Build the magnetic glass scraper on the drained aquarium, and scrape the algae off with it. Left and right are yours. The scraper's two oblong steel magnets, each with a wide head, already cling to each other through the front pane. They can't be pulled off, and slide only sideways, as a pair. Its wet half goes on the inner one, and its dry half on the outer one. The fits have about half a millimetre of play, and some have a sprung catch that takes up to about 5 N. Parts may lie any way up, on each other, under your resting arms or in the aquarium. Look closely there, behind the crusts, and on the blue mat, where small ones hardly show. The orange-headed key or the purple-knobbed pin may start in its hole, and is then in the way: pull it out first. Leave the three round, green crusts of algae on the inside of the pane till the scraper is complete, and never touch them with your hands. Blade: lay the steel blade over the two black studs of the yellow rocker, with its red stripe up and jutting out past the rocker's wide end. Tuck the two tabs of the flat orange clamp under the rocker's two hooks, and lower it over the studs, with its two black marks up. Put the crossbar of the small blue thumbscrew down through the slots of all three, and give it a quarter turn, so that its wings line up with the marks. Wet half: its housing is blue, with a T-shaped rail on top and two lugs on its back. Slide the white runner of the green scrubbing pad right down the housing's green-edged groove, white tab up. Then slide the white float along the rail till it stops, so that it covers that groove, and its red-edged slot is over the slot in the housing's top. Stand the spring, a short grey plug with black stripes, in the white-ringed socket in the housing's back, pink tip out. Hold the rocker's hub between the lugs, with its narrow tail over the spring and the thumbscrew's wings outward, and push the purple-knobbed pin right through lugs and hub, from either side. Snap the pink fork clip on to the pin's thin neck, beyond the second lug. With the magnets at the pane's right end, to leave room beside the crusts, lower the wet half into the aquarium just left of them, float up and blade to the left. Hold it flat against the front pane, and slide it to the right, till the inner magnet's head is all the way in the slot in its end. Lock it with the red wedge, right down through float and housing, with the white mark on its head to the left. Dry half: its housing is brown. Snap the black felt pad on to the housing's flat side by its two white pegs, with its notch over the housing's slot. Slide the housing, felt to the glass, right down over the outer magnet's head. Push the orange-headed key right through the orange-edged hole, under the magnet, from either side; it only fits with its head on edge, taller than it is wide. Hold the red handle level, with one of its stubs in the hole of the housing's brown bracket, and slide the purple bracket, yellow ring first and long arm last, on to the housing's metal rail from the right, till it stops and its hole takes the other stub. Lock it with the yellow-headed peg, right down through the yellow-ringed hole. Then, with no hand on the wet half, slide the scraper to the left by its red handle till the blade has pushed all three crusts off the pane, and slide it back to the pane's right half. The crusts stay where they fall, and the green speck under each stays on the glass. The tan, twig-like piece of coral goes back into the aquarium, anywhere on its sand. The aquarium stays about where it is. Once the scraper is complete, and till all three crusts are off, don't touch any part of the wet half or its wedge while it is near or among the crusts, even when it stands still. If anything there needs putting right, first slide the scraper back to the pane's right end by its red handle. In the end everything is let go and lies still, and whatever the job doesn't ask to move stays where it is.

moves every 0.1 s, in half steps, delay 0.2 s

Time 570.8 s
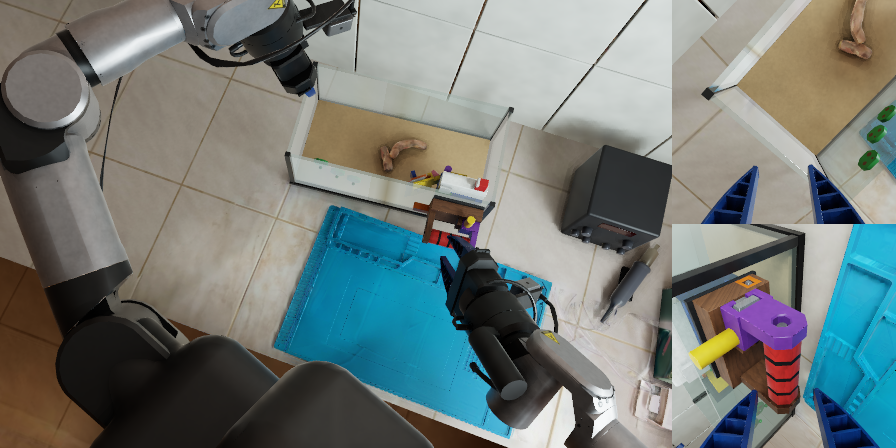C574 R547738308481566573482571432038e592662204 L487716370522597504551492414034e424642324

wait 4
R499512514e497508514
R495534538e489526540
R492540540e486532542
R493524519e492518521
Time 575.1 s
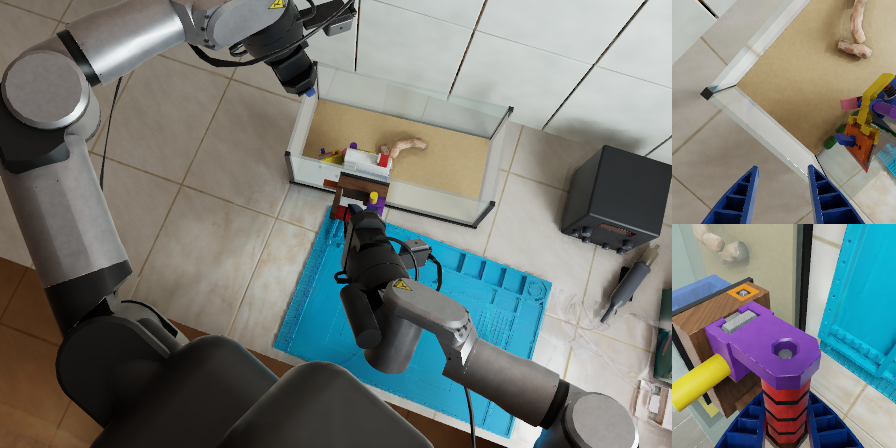C574 R505743325481565573482571432024e572682235 L487716370522597504551492414034e424642324

R486500504
R486500504
R489500502
R496500500
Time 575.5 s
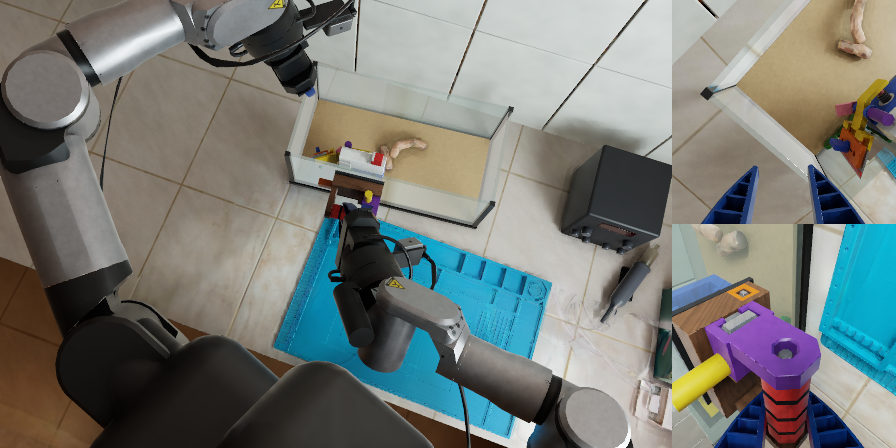C574 R502743326481565573482571432024e571682236 L487716370522597504551492414034e424642324

hold
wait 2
R522500494
R544500487
R561502484
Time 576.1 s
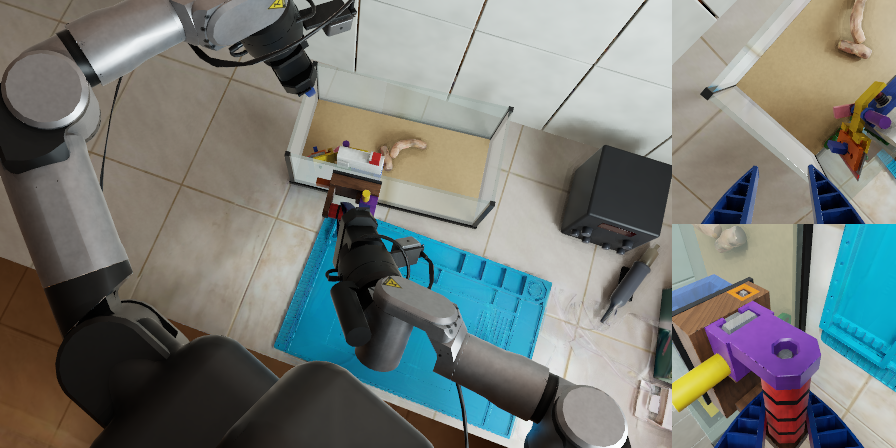C574 R503743326480565573482571432024e572682235 L487716370522597504551492414034e424642324

R565502484
R565502484
R563504485
R563504485
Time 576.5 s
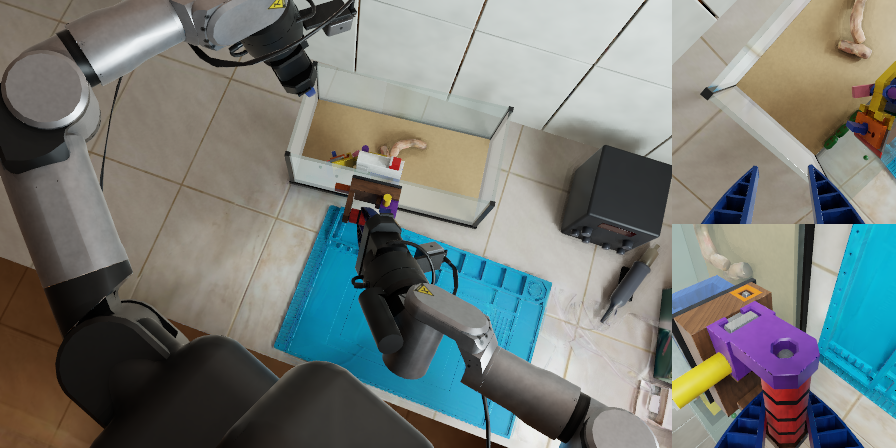C574 R514743323480565573482571432024e579679228 L487716370522597504551492414034e424642324

R565502484
R567502483
R565502484
R542504488
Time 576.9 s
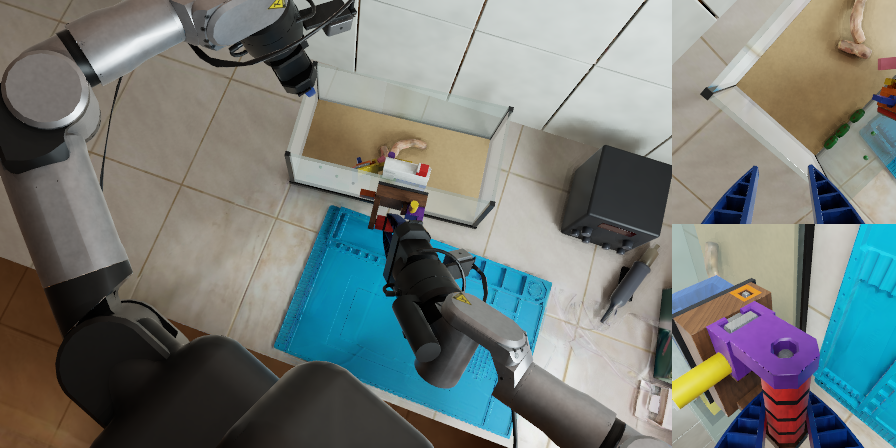C574 R525743320480565573482571432024e584675221 L487716370522597504551492414034e424642324

R536504490
R538502489
R544504487
R528504492
